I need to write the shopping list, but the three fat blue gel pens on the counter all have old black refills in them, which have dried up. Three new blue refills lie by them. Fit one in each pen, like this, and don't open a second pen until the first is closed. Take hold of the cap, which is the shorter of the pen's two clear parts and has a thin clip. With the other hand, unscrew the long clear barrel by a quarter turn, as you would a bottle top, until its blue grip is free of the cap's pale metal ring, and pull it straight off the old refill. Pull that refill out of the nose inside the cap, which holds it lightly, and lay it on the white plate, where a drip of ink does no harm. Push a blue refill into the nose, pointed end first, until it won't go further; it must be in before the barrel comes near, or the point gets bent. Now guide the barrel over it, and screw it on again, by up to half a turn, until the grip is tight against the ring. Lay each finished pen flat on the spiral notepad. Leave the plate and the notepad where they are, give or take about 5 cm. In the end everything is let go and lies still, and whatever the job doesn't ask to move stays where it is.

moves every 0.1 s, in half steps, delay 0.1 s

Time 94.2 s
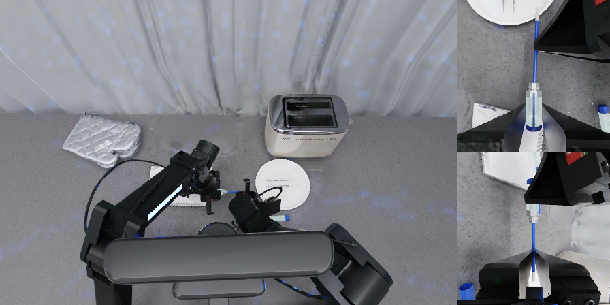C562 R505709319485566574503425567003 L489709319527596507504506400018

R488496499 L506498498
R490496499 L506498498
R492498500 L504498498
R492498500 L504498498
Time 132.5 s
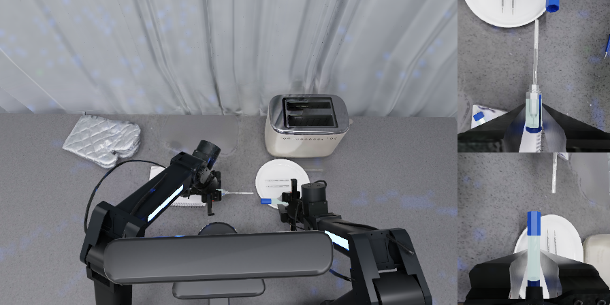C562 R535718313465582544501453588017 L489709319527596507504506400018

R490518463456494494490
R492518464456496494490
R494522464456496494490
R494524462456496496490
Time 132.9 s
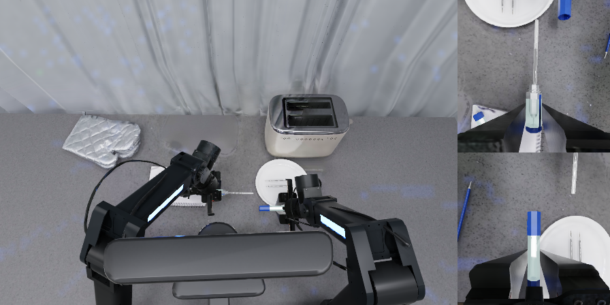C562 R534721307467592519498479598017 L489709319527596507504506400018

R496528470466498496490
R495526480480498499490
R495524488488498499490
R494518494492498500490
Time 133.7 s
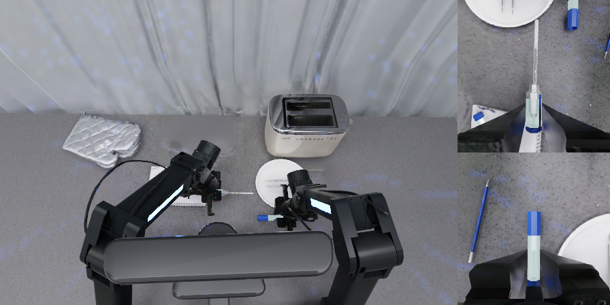C562 R534729303469595501496498600017 L489709319527596507504506400018

R496510494
R496504496
R498502496
R498502496
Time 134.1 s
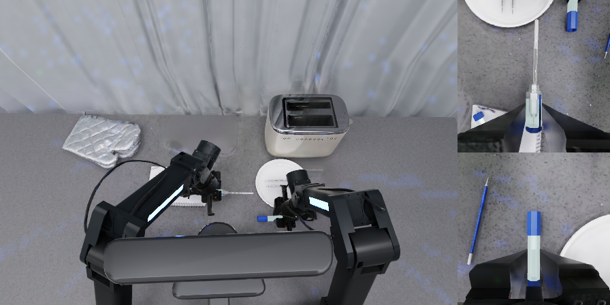C562 R533731303469595499496499600017 L489709319527596507504506400018

R498502496
R498502496
R498502496
R500502496
R500502496
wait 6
R500502498498500500514
R500502498498500500513
R500502498498500500510
hold
hold
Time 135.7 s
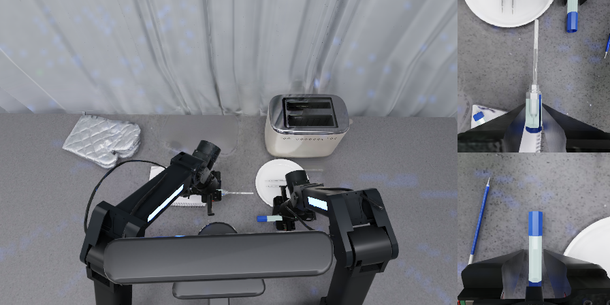C562 R533731302469595498496500600028 L489709319527596507504506400018

hold
R498466506
R495436510
R478418533502500506500
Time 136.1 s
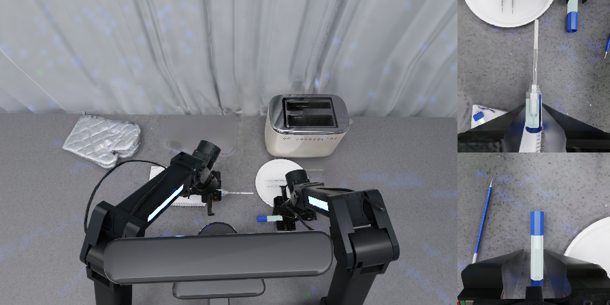C562 R533726303470595498496501600028 L489709319527596507504506400018

R461420550501500510500
R449428559499500512500
R445432563497500514500
R438454547495500512495
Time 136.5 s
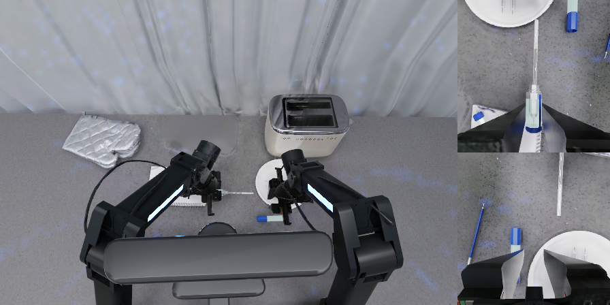C562 R525713315465594498494499600028 L489709319527596507504506400018

R430470530497500510495
R437482517498502506494
R435494511500502504494
R430504502500504504495
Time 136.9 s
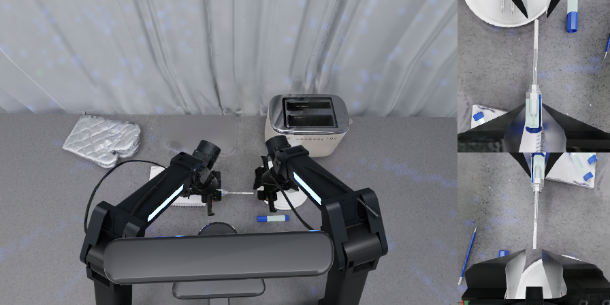C562 R515710318462592497493501600021 L489709319527596507504506400018

R430508500
R458500506
R485496511
R497496510502504502495
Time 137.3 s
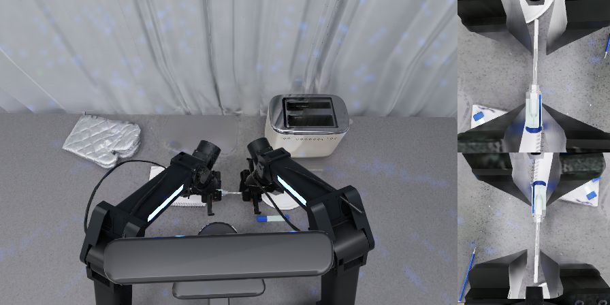C562 R505711317461592496493501600018 L489709319527596507504506400018

R498496508502502502495
R498496508502502502494
R498496508502502502495
R498496506500502502495
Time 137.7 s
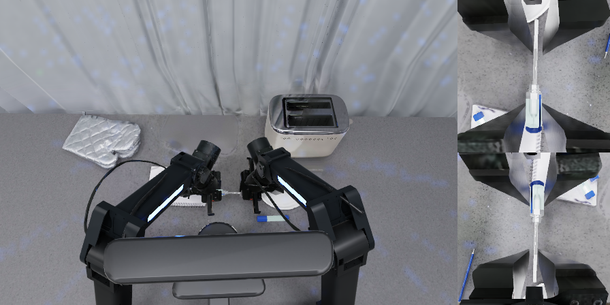C562 R505711318461592497494501600011 L489709319527596507504506400018

R498498504500500502495
R498498500500500500495
hold
hold
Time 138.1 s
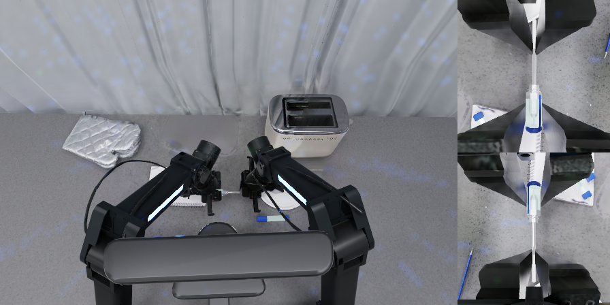C562 R505711318461592497495501600003 L489709319527596507504506400018

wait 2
R512500501500500500507
R526502501
R552504503
R578508506
R582512508502500492500 L492502504
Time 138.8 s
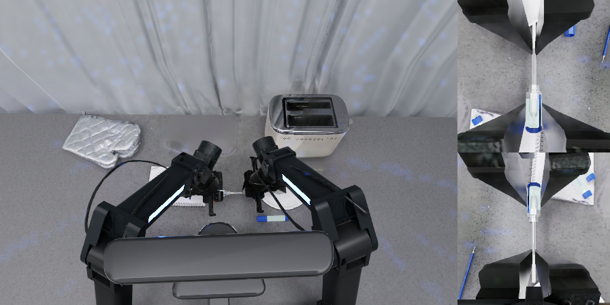C562 R508710318456590496494502600003 L492708318530595506503506400018

R595522513507502484500 L482504503500496506490
R585518514511500489500 L492502502
R571510516510498495500 L512498497
R569510524516498495500 L512498497
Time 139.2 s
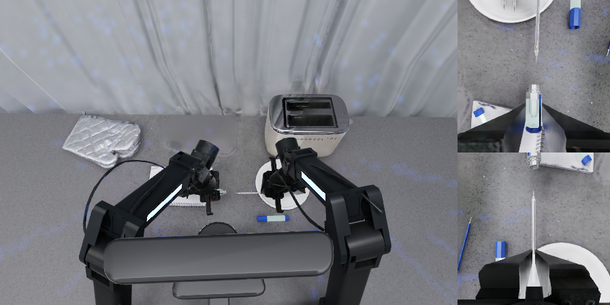C562 R525714320462592499497499600003 L488709319526596507505506400018

R573516528518498493500 L510498499
R571516528520498493500 L506498500
R571518530520498493500
R569522528520498493500
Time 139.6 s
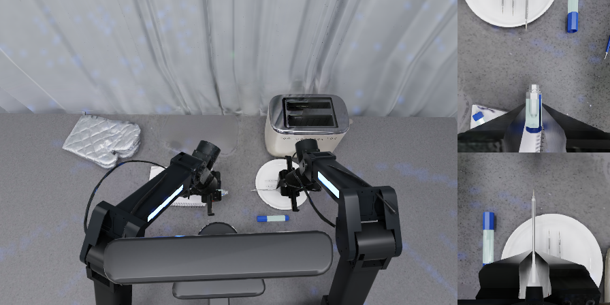C562 R538717324465593508497490599003 L489709319527596507505506400018

R563522527518498491500
R541518518512498493500
R521524511508498496500
R512532507
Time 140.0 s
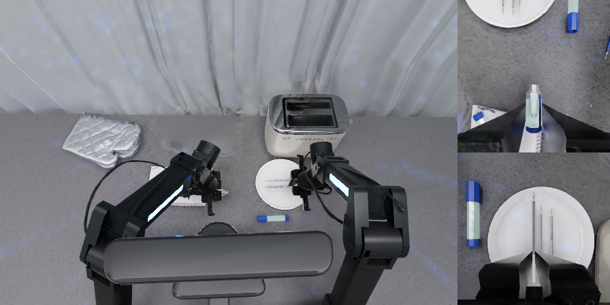C562 R546721327468593515497483598003 L489709319527596507505506400018

R512534507
R510526509
R508520506
R506518504504498498500
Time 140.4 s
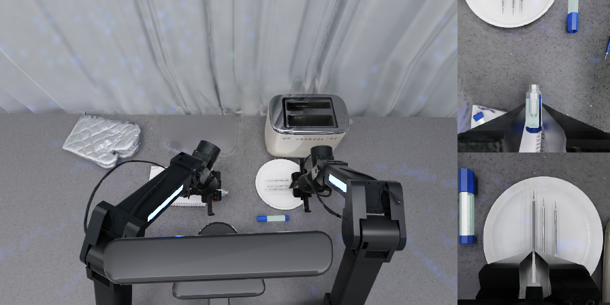C562 R547726327468593516497483598003 L489709319527596507505506400018

R506518504
R506518504
R508518504
R506514504
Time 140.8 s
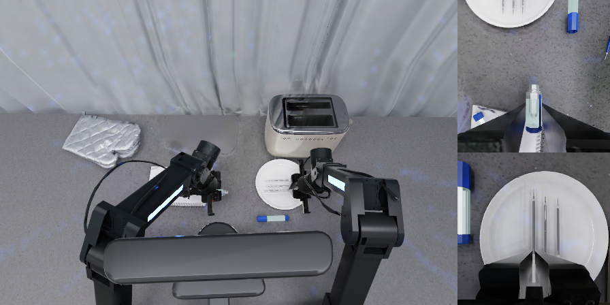C562 R548729327468593516497482598003 L489709319527596507505506400018

R506508504
R504502504
R504502502
R504502502
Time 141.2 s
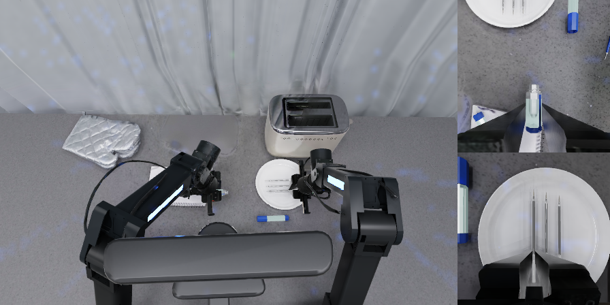C562 R548730327468593516497482598003 L489709319527596507505506400018

R504502502
hold
hold
hold
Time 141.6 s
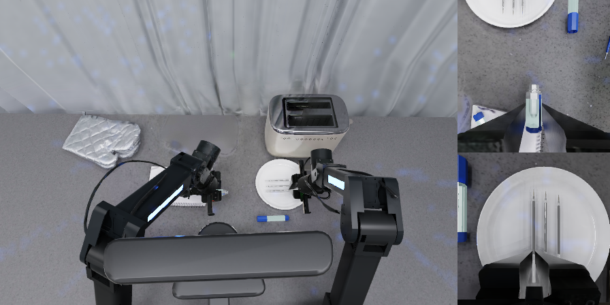C562 R548730328468593517496481598003 L489709319527596507505506400018

hold
R500500500502500500514
R500500500502500500509
R500498502500500500505
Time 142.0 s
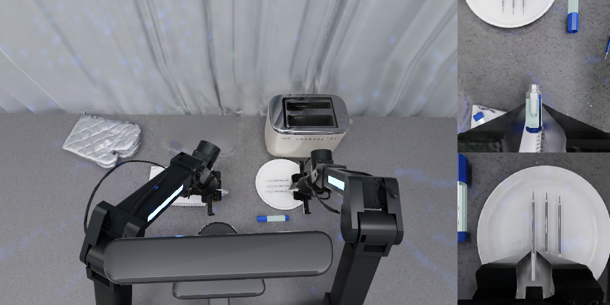C562 R548730328468593517496481598010 L489709319527596507505506400018

hold
hold
hold
R498466492
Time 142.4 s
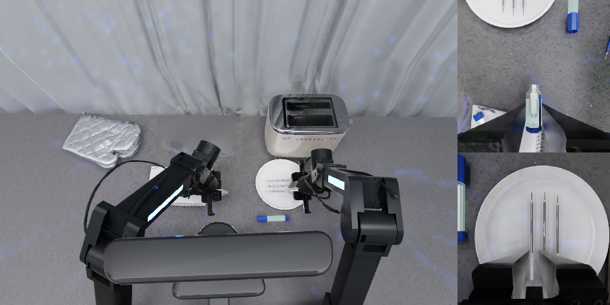C562 R548730328468593518496480598013 L489709319527596507505506400018

R497430486498502498500
R490436463494508494500
R481464439490512491500
R480486425486514491500
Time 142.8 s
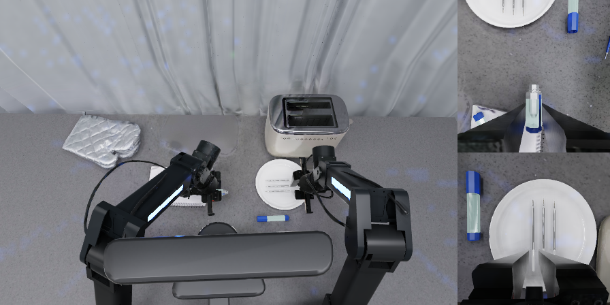C562 R547721323471594517497482598013 L489709319527596507505506400018

R482490429488514491500
R482494431489516489500
R482498427487516489500
R482498427489518489500
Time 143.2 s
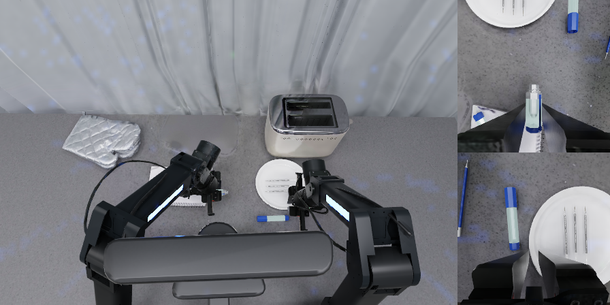C562 R543720307479597510505491600013 L489709319527596507505506400018

R484498429489518489500
R483496437490516491500
R488496455492512494500
R494510470494510496500
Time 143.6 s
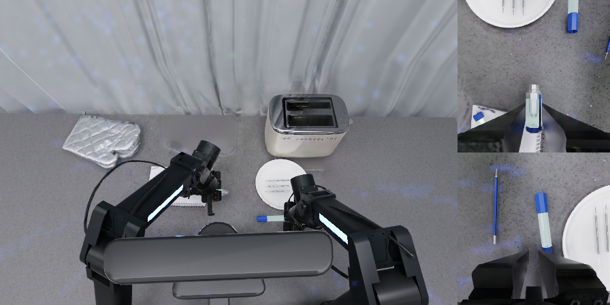C562 R540719295485599505512497599013 L489709319527596507505506400018

R495520478496508496500
R495524484498506498500
R495520490
R496516492498504498500
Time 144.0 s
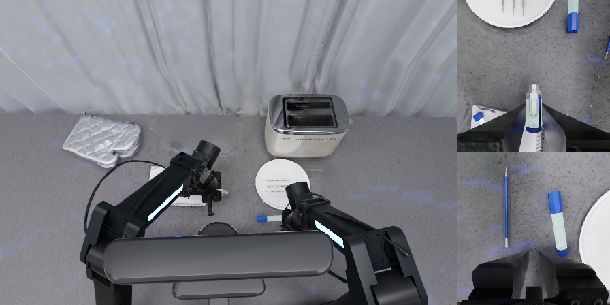C562 R539723291486599503515499599013 L489709319527596507505506400018

R496512492
R498512492
R498512492500504498500
R496512494
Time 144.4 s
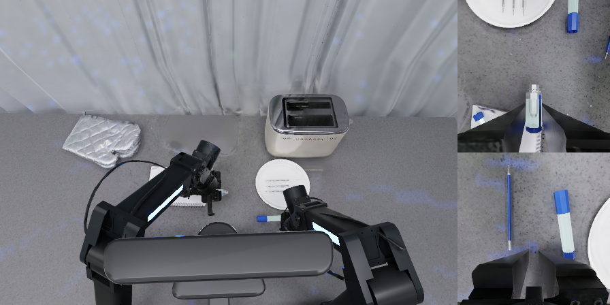C562 R539726290487599502515500599013 L489709319527596507505506400018

R496508496
R498504498
hold
hold
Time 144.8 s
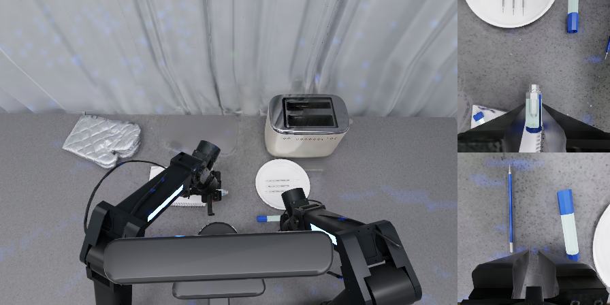C562 R538727289488599502516500599013 L489709319527596507505506400018

hold
R475500485
R450500469498502500500
R457498476
R465498482
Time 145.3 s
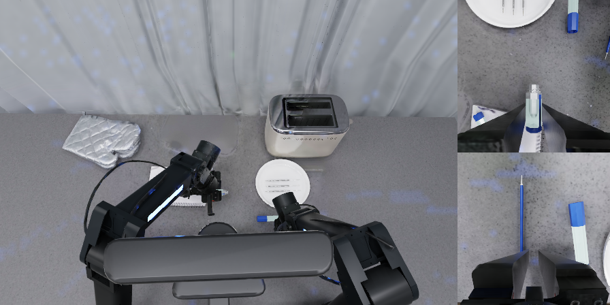C562 R532727285488599501515501599013 L489709319527596507505506400018

R463500480
R471508484
R488516495
R498522502
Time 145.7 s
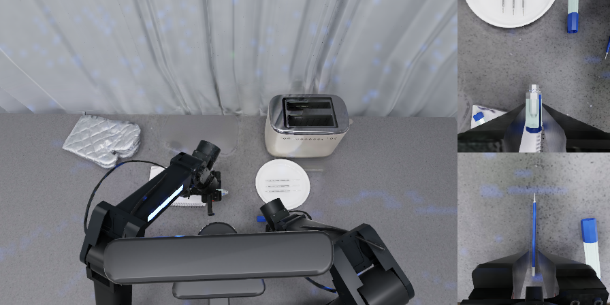C562 R527728282488599501516501599013 L489709319527596507505506400018

R498522502
R500514502
R500508500
R500506500
